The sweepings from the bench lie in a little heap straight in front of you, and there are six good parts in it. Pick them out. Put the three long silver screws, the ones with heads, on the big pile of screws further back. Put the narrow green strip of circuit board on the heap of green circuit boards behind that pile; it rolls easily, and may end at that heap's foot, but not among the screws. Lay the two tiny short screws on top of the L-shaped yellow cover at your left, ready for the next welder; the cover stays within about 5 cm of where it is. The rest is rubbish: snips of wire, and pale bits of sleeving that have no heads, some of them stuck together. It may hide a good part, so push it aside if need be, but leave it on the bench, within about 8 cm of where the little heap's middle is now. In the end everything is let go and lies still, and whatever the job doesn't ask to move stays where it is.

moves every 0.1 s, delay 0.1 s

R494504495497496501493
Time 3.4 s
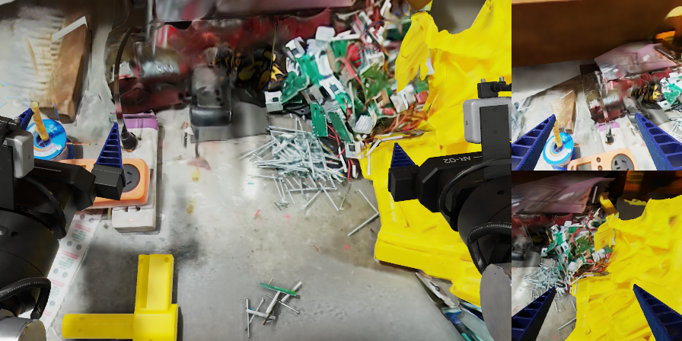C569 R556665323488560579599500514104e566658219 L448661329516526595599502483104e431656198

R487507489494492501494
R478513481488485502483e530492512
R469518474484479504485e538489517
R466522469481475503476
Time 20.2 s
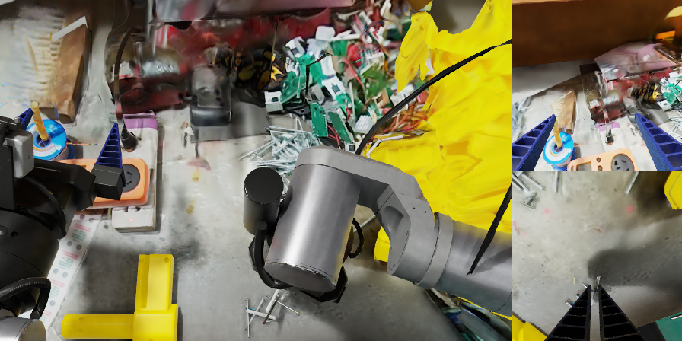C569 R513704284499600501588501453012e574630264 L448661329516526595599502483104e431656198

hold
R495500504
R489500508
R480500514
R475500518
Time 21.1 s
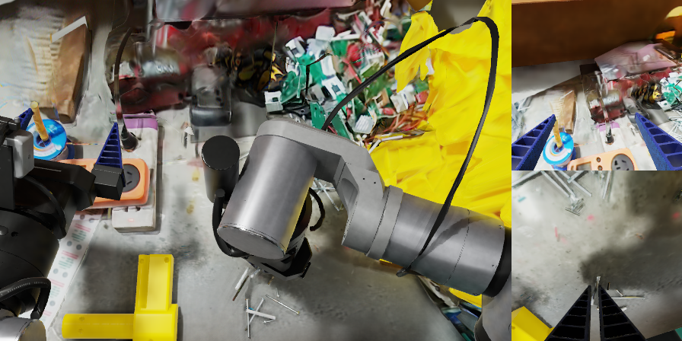C569 R503706292499600501588501453012e563628268 L448661329516526595599502483104e431656198

R501505501500500499514
R500502500500500499507
hold
hold
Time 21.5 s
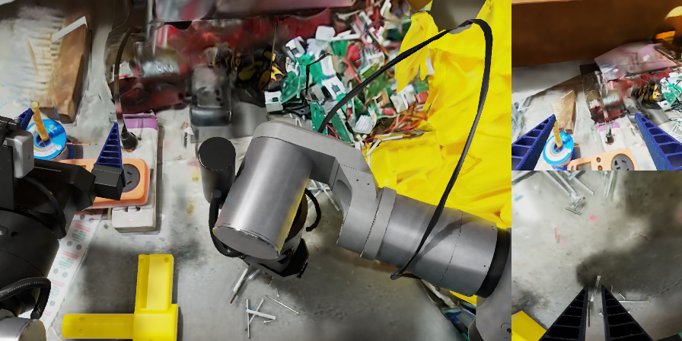C569 R503708292500600500588501453019e562628268 L448661329516526595599502483104e431656198

hold
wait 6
R500498500500495501500
R500495500501490501500
R500490500503482501493
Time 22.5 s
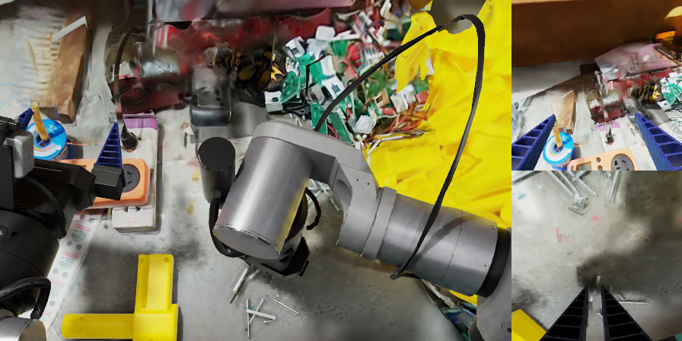C569 R503707292500600501591501458019e563627269 L448661329516526595599502483104e431656198

R499486500504475502493
R502487496505471502500
R505490493506468502500
R508495488506467503500
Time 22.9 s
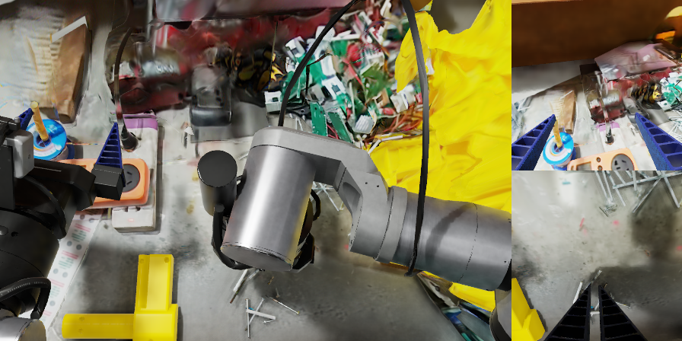C569 R504702291496600507600504495012e567624270 L448661329516526595599502483104e431656198

R510499486506467503500
R511501483506467502500
R510500483506467502500
R511500483505467502500e524500491
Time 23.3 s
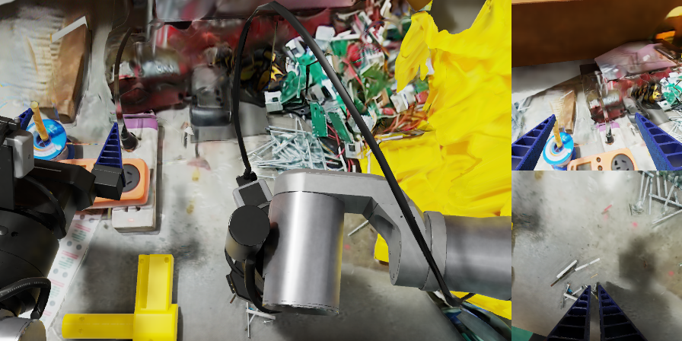C569 R508702286488598513589505545012e576622268 L448661329516526595599502483104e431656198

R511500483505467502500e525500489
R509500485504472503500
R508501487504475502500
R505503491503482501500
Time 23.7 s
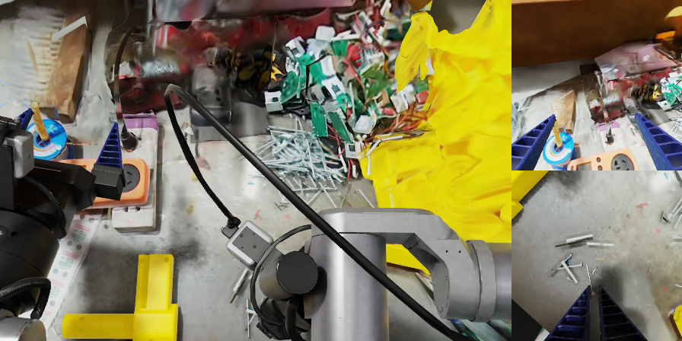C569 R512702280479597513559502580012e585620265 L448661329516526595599502483104e431656198

R502504494502488501500
R501502498501494501500
hold
hold
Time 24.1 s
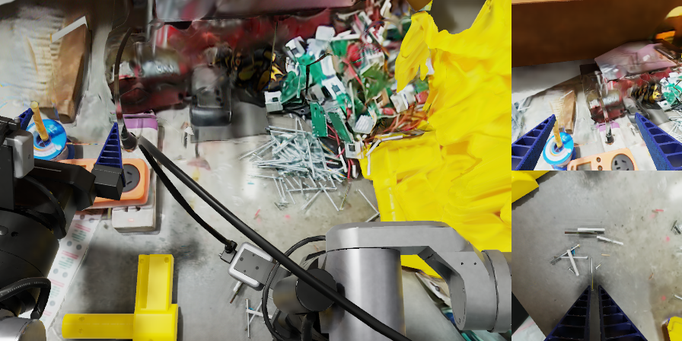C569 R513703279477596513547500589012e588619264 L448661329516526595599502483104e431656198

hold
hold
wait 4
R497505500
R495510500
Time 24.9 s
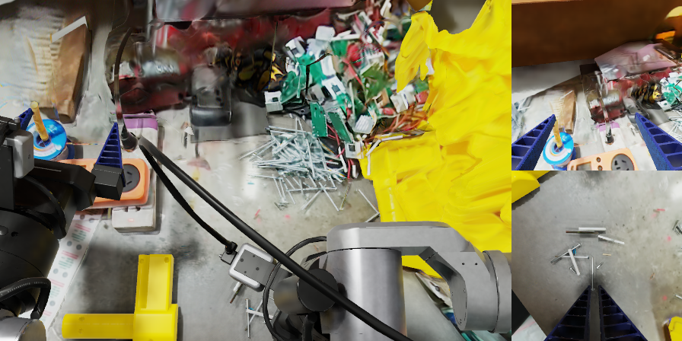C569 R513703279476596512546500589012e588620264 L448661329516526595599502483104e431656198

R497511500
R498511501
R498509502
R499506501
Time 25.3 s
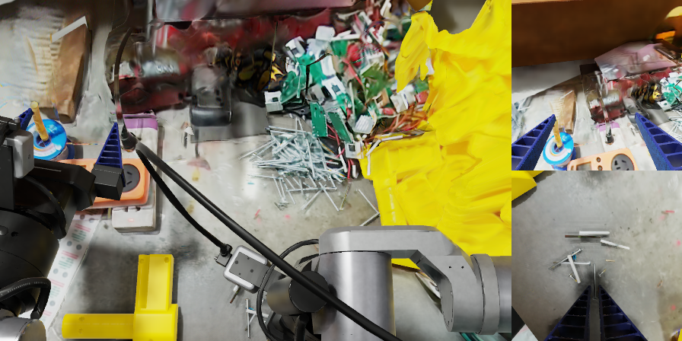C569 R511707279476596512546500589012e587622264 L448661329516526595599502483104e431656198

R500503501500500499488
R500502500500500500488
hold
hold
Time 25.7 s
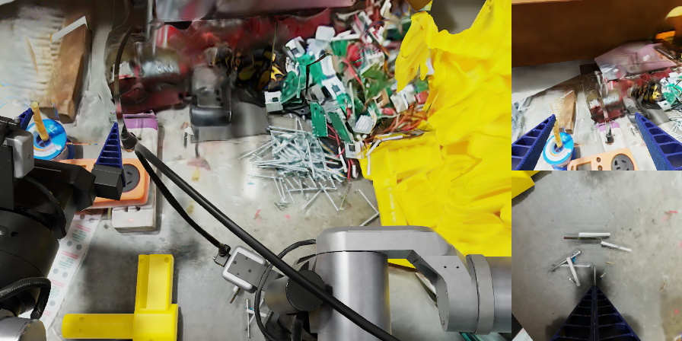C569 R511708279476596512546501589003e586622264 L448661329516526595599502483104e431656198

hold
R501494500
R501487500
R499483502
R499484502
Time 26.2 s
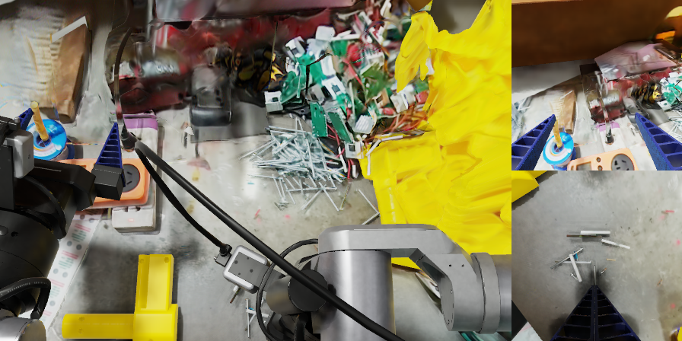C569 R511705278476596512546501589003e587621264 L448661329516526595599502483104e431656198

R500490502
R500496502
hold
hold
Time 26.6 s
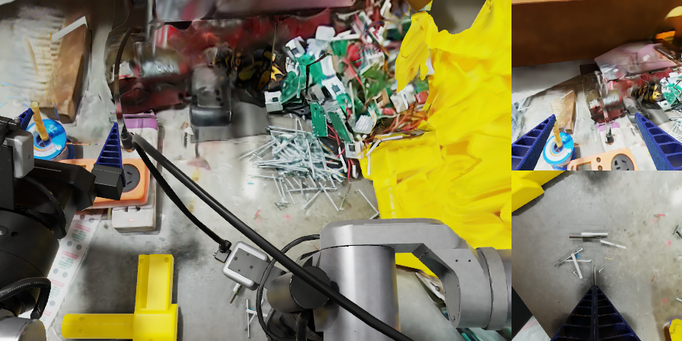C569 R511702279476596512546500589003e587619265 L448661329516526595599502483104e431656198

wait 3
R500496507500505499497
R500491514499510499497
R500490530499517500497
R502490541499524499497
R504493552498530499497
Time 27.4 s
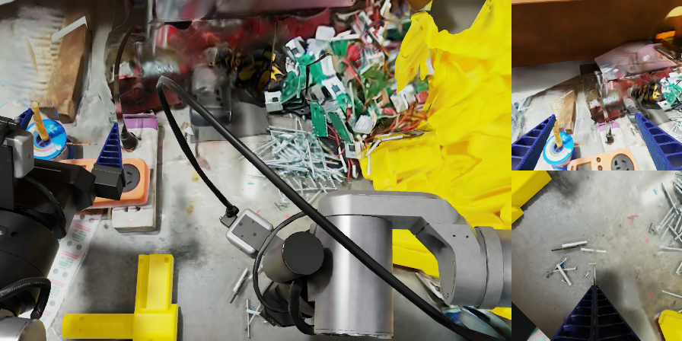C569 R512698287480597515563501578003e585618267 L448661329516526595599502483104e431656198

R504497558498532499497
R506499561498534498497e473505508
R504498560498534498497e467505508
R504500555498532499497
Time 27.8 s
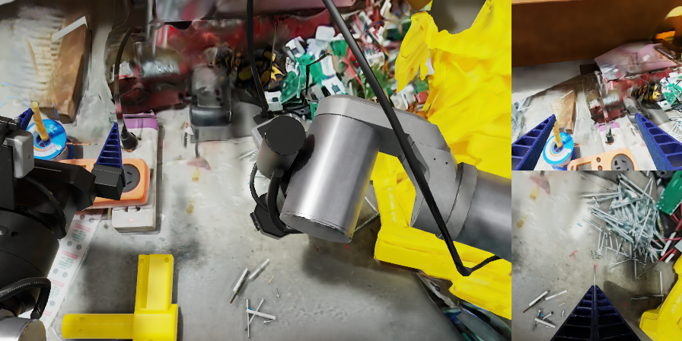C569 R514697310490598518592502540003e575618271 L448661329516526595599502483104e431656198

R505502550498530499497
R504508539498524499497
R502511530499518499497
R502512516499510499497
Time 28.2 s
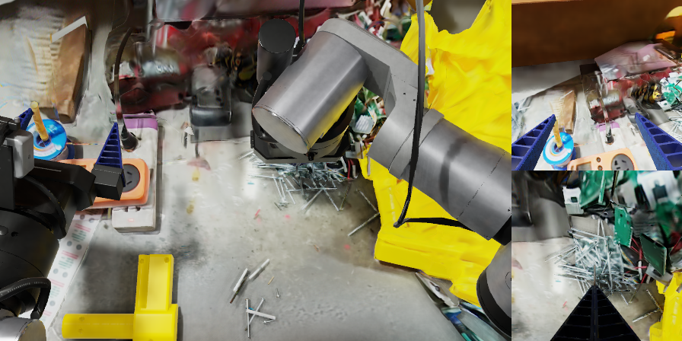C569 R516699329498598518600501502003e561617274 L448661329516526595599502483104e431656198

R502510507500504499497
R501506503500502500514
R501502501500501500507
hold
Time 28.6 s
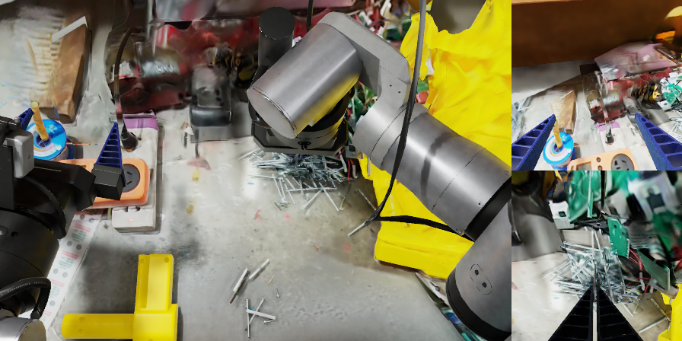C569 R517702332500598517600501495009e555617275 L448661329516526595599502483104e431656198

hold
hold
hold
hold
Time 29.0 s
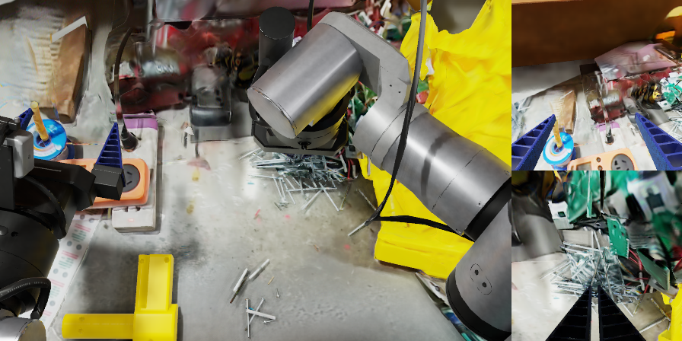C569 R517702332500598517600501495010e555617275 L448661329516526595599502483104e431656198

hold
hold
hold
hold
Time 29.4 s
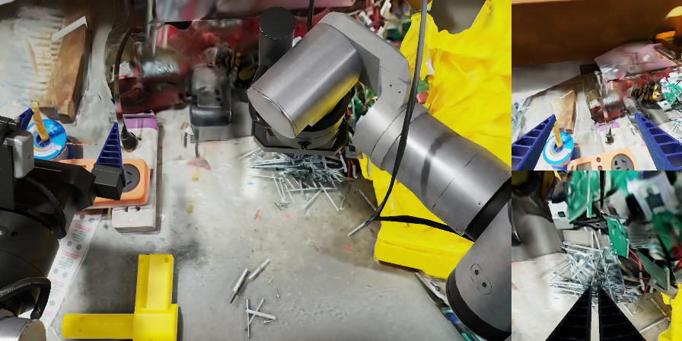C569 R517702332500598517600501495010e556617275 L448661329516526595599502483104e431656198

R500493498
R500485495
R496483484499490499500
R492484474499482499500
R490493461498474498500
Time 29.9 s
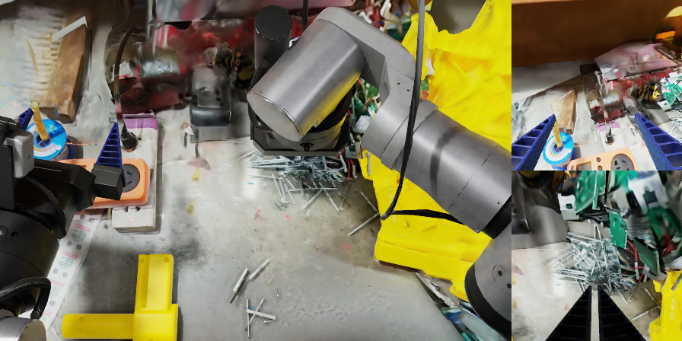C569 R516696328499599517600500504010e560616275 L448661329516526595599502483104e431656198

R489500453496468497500
R487503450496467497500
R488502451497467497500
R489502450496467497500
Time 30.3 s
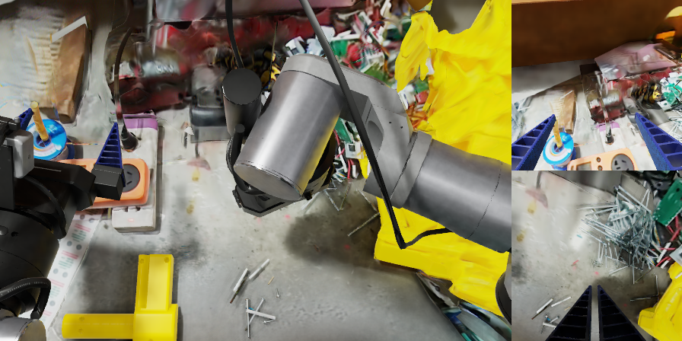C569 R510695309497599512588498547010e565617274 L448661329516526595599502483104e431656198

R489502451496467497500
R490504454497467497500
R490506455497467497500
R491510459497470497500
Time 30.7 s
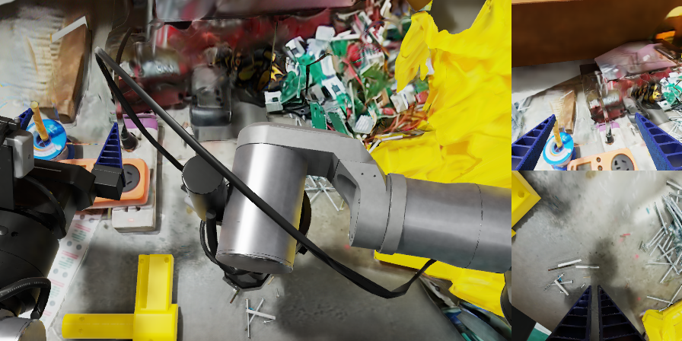C569 R505697288497600504550498587010e564619273 L448661329516526595599502483104e431656198

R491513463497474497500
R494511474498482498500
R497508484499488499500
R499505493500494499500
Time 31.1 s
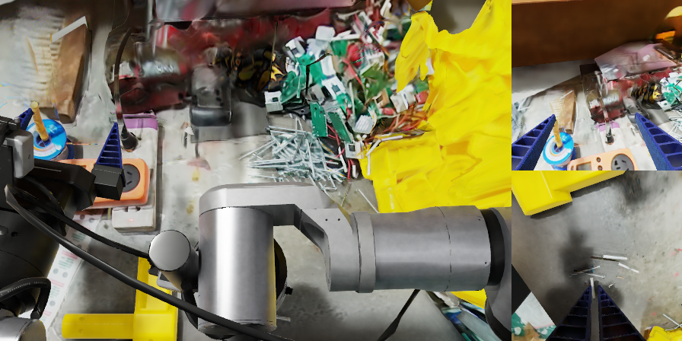C569 R502700277499600500525500597010e561620273 L448661329516526595599502483104e431656198

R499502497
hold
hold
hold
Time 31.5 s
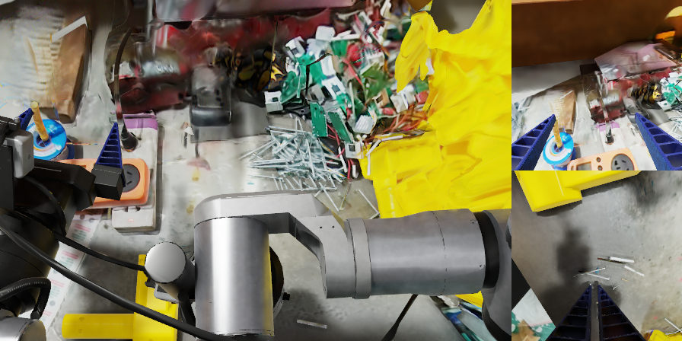C569 R501701276499600500521500598010e561621273 L448661329516526595599502483104e431656198

hold
R507501500
R513501499
R523502496500499500507
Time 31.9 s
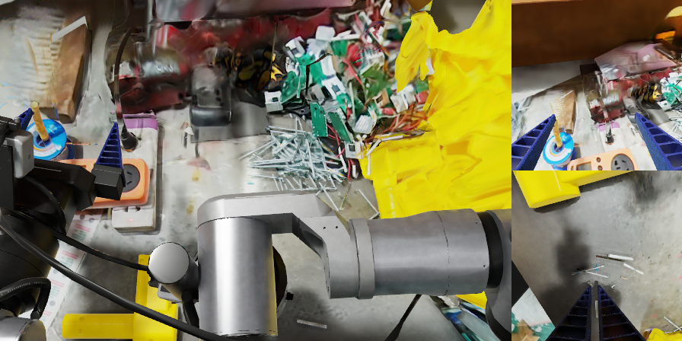C569 R503701276500600500521500598010e563620273 L448661329516526595599502483104e431656198

R529503495499498500507
R532503494499498500496
R531502494
R522502494
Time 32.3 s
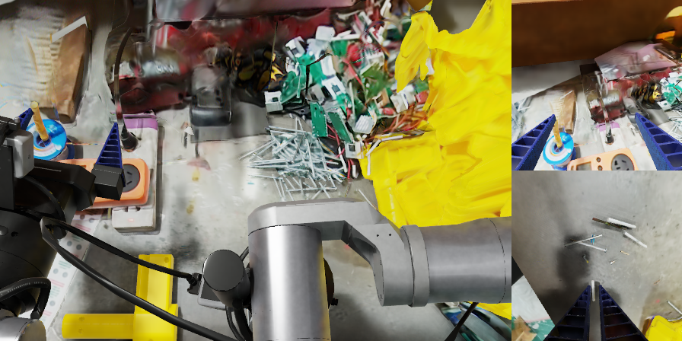C569 R515702274500600500520500598011e573620271 L448661329516526595599502483104e431656198

R514502496
R507501497
R502500498
R499500499
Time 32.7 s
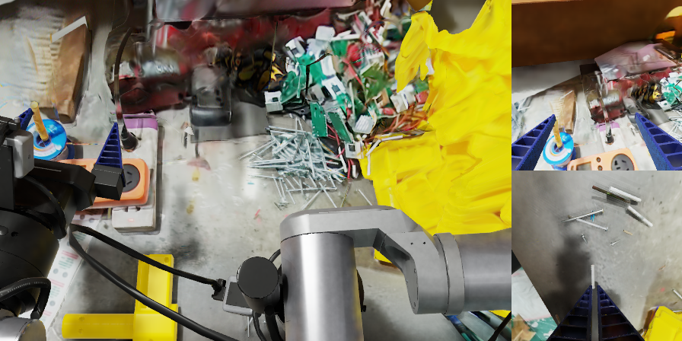C569 R521703273500600500519500598009e579619269 L448661329516526595599502483104e431656198

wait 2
R499505499500499500505
R498511499500499500505
R499512498
R500510499
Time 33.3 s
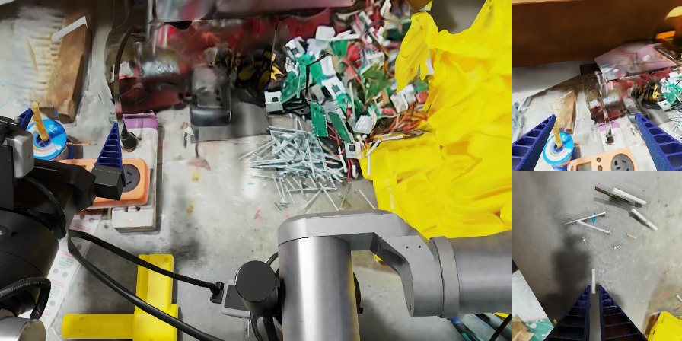C569 R520705273500600500518500598013e578620269 L448661329516526595599502483104e431656198

R500508500
R500506500
R500503499500500500487
R500501499500500500487
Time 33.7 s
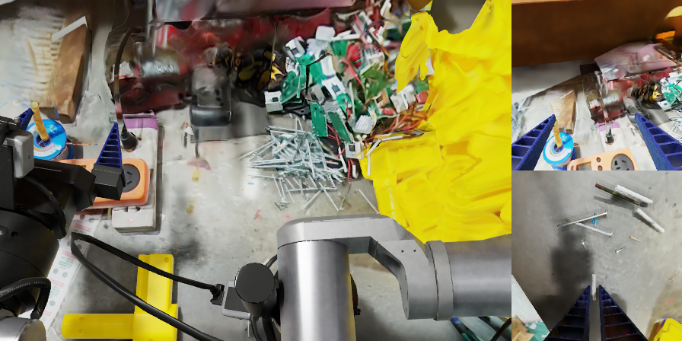C569 R520708273500600500519500598003e578621268 L448661329516526595599502483104e431656198

hold
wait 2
R500496499
R500492499
R500490501
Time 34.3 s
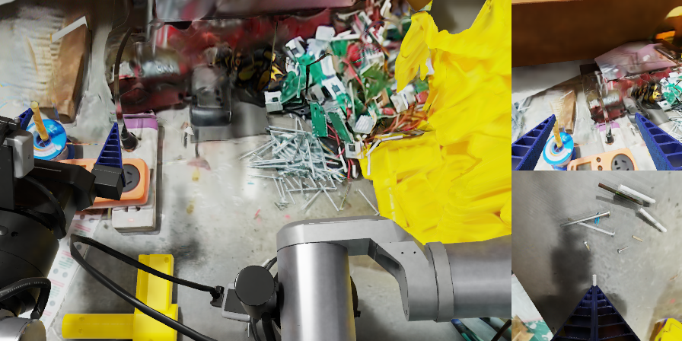C569 R520707272500600500518500598003e578621268 L448661329516526595599502483104e431656198

R500490502
R500493502
R500497502
hold
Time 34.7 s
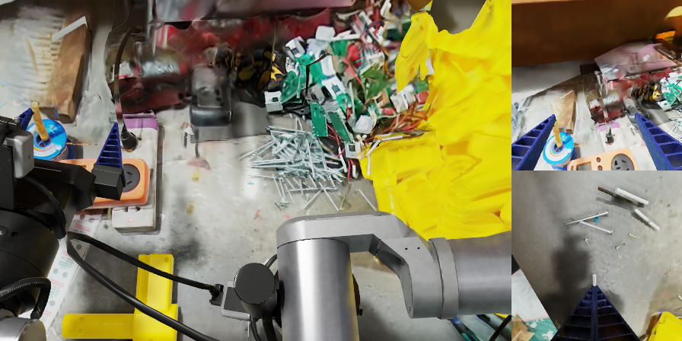C569 R520705272500600500518500598003e578620269 L448661329516526595599502483104e431656198

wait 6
R495500504
R489500508
R487503509
R489507508
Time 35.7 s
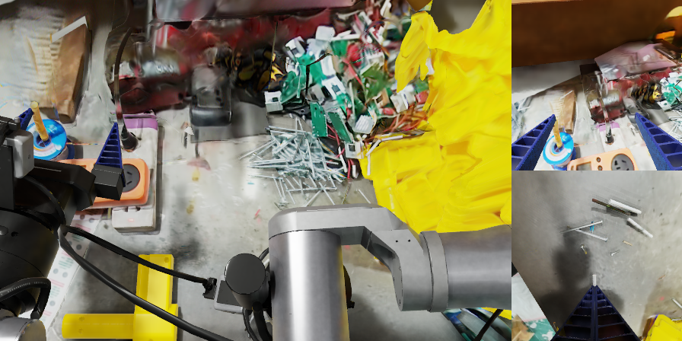C569 R517705275500600500518500598003e576620270 L448661329516526595599502483104e431656198

R494509504
R498509501
R500506499500500500514
R500503499500500500507
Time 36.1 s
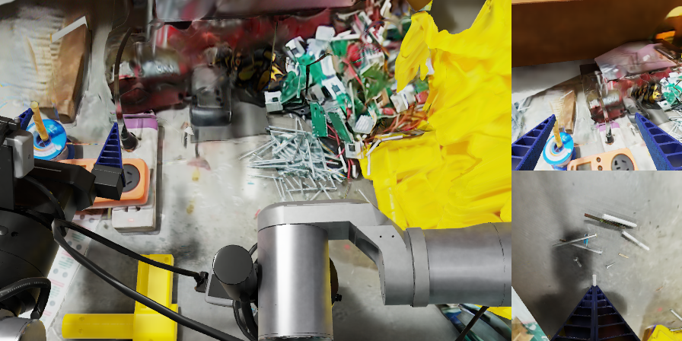C569 R515707276500600500519500598005e573621270 L448661329516526595599502483104e431656198

hold
hold
hold
hold
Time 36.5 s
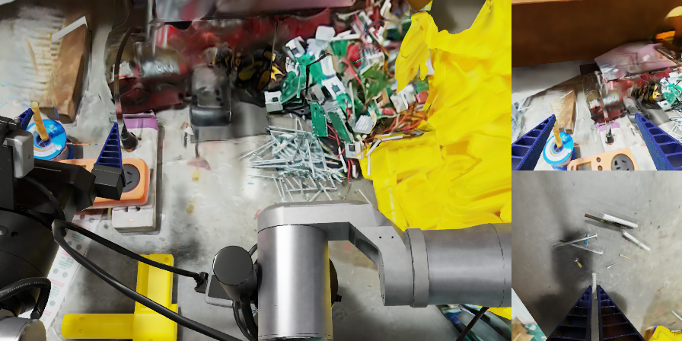C569 R515707276500600500519500598010e573621270 L448661329516526595599502483104e431656198

hold
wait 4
R500494500500496500500
R500489500500493500500
R495485499500487500507
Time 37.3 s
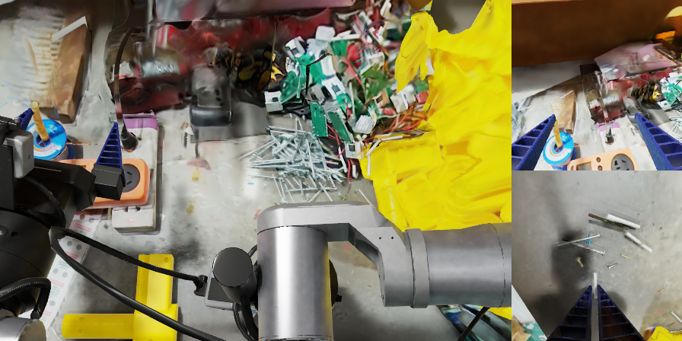C569 R515707276500600500515500599010e573621270 L448661329516526595599502483104e431656198

R490483498500483500507
R481489494500482501496
R475496492500482500495
R482502494500487500500
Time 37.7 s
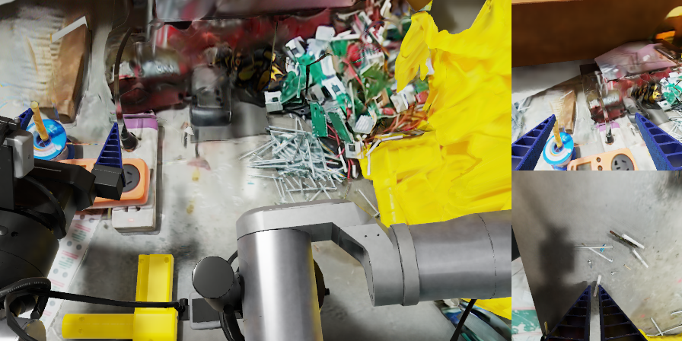C569 R509702275499600500490500600011e569618273 L448661329516526595599502483104e431656198

R492504498500492500500
R498502500500496500500
hold
hold
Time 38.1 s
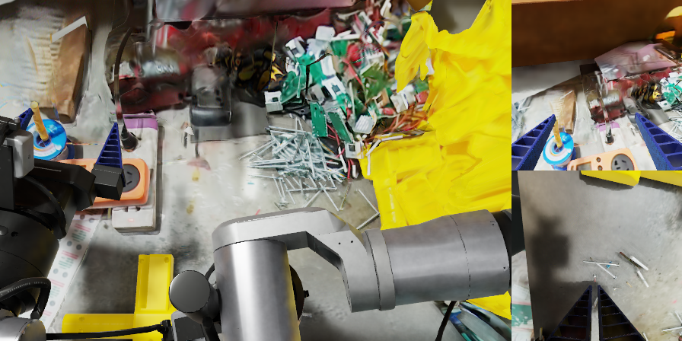C569 R506703273499600499480500598010e565619273 L448661329516526595599502483104e431656198

hold
R500504501
R500510501
R501512500
R501510499
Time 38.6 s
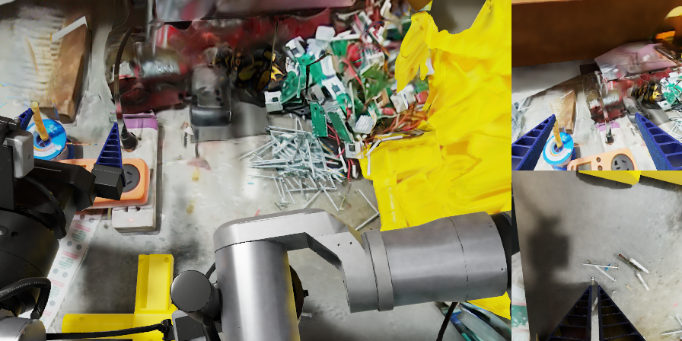C569 R506705274499600500480500598010e565619273 L448661329516526595599502483104e431656198

R500507499
R500506499
R500504499500500499490
R501502499500500499490
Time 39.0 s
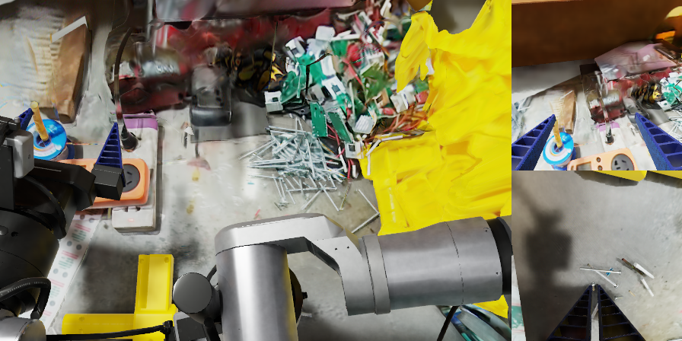C569 R506708274499600500480500598007e564621272 L448661329516526595599502483104e431656198

R500500500
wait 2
R501493500
R501486500
R499483501
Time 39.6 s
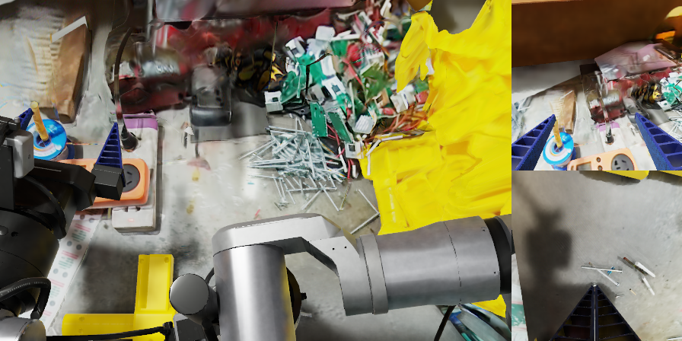C569 R506706274500600500480500598004e564620273 L448661329516526595599502483104e431656198

R499484500
R499491500
R499497501
hold
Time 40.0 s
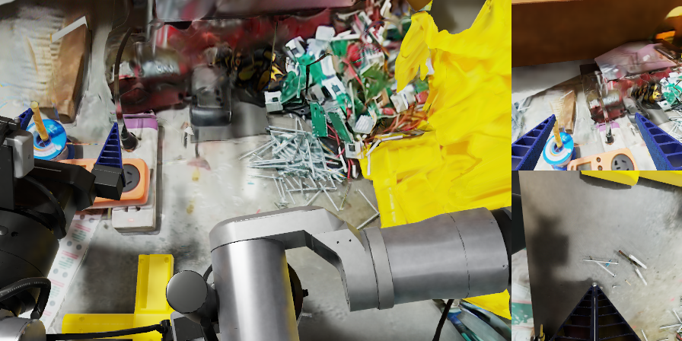C569 R506702274500600500480500598004e564618274 L448661329516526595599502483104e431656198

hold
R495495500499505501496
R491491499499510502496
R483488499498519503496
R477487498496526504496
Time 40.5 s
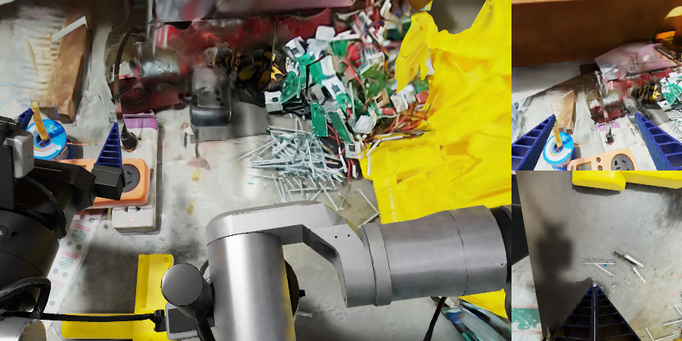C569 R503700273498600499492501600004e563618274 L448661329516526595599502483104e431656198

R469491498496530505496
R465495497496533505496
R463498496495533506496
R463499498495533506496
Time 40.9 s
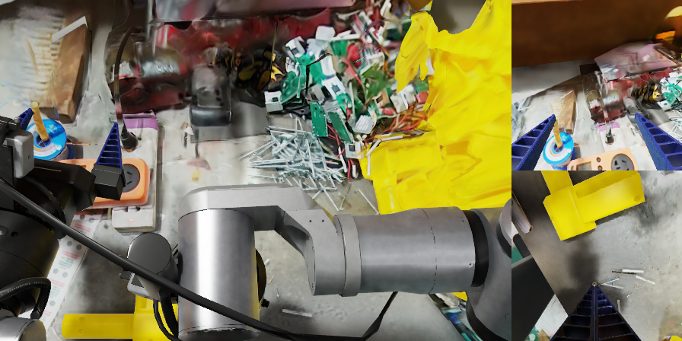C569 R490696272489599496537508592004e557621273 L448661329516526595599502483104e431656198

R462499497495534505496
R462499497495534505496
R465500497496532506496
R468501498496531505496
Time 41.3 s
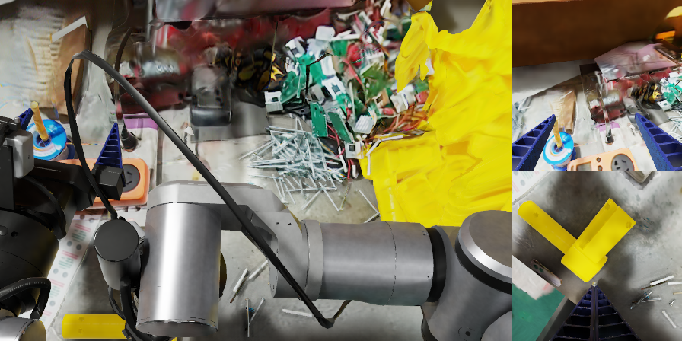C569 R474696272480598498577518561004e549626270 L448661329516526595599502483104e431656198

R477505497496524504496e491504496
R485509499497517503496e497502498
R495511500499508501496
R498510499
